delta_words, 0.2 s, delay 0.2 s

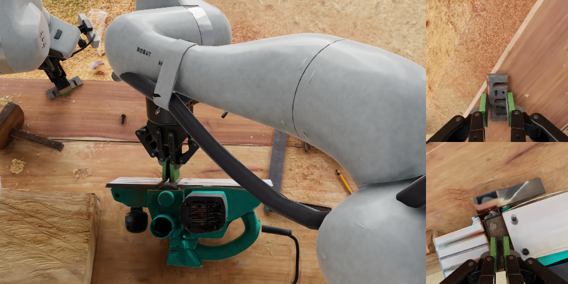R -75 763 278, 0 78 -62, 92 -25 -31, 10. L -341 851 523, 1 100 0, 53 0 -85, 29. Camera 865, 0 91 41, 100 0 0

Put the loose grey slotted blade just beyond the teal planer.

R right 1 up 1 near 3 tipaway 4 ccw 8 tipleft 14 close 10 L up 73 near 5 tipnear 1 tipleft 1 close 20
